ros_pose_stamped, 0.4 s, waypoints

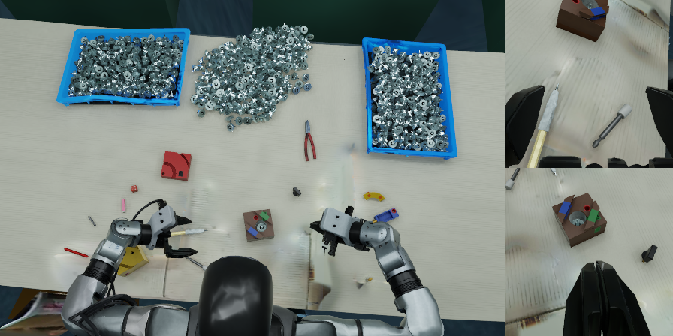R 238 -150 150, 20 74 -64, 97 -26 0, 0. L 201 149 84, 10 -86 -51, -88 -31 35, 81. Camera 42 -8 1158, 31 1 -95, 7 -100 1
right_pose: {position: {x: 0.2381, y: -0.1499, z: 0.1501}, orientation: {x: -0.718, y: -0.553, z: -0.336, w: 0.258}}
right_gripper: {position: 0.0000}
left_pose: {position: {x: 0.2012, y: 0.1486, z: 0.0843}, orientation: {x: 0.754, y: -0.431, z: 0.294, w: 0.399}}
left_gripper: {position: 0.0807}

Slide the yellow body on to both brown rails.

right_pose: {position: {x: 0.2380, y: -0.1497, z: 0.1501}, orientation: {x: -0.718, y: -0.552, z: -0.336, w: 0.259}}
left_pose: {position: {x: 0.1448, y: 0.3034, z: 0.0919}, orientation: {x: 0.815, y: -0.390, z: 0.360, w: 0.232}}
left_gripper: {position: 0.0818}
